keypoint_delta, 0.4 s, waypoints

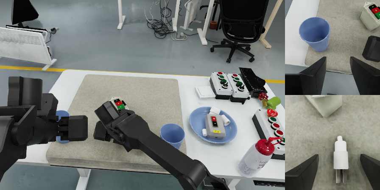R -67 583 413, -10 82 56, 98 19 -10, 60. L -227 427 325, -3 77 64, 100 -1 6, 34. Camera 605, 1 67 74, 100 -2 0

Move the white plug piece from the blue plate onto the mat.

R502489497495502498505502498 L501500500498500500498499500
